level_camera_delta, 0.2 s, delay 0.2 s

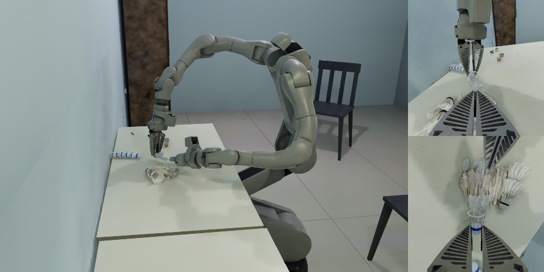R -240 756 1827, -15 97 -21, -62 -26 -74, 20. L -149 744 1720, -55 35 75, 83 22 51, 1. Camera 816, 0 34 94, 100 0 0

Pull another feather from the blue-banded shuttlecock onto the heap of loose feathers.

R502504508489505509480 L502519502503499500499
